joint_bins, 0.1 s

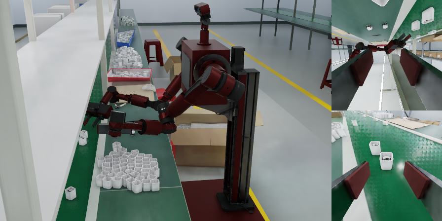R joints 127 -91 -66 -66 45 86 -77, 645 -205 61, 46 75 -47, 85 -52 0, 56. L joints -120 -129 61 -102 -33 123 -98, 497 81 157, 2 -96 -28, 100 1 5, 44. Torso joints 516. Base. Camera 457 1819 868, -12 -93 -34, -99 13 0

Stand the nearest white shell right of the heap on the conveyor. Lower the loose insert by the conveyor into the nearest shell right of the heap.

done
